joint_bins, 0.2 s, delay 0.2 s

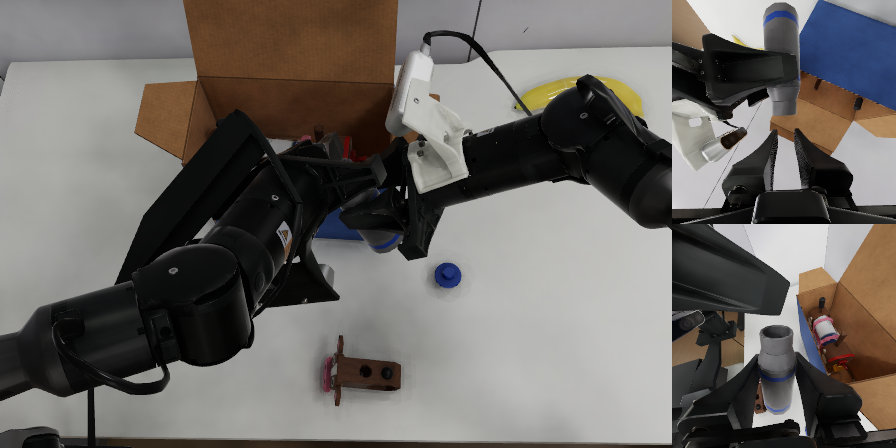R joints 23 90 -62 65 56 -85, 266 -10 271, 1 85 -53, 96 -16 -24, 40. L joints -67 80 -64 61 49 72, 282 24 336, 81 -29 -52, 3 89 -45, 21. Camera -11 -21 851, 40 5 -92, 1 -100 -5

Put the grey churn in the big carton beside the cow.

127 127 129 128 128 128 75 118 121 129 124 140 127 60
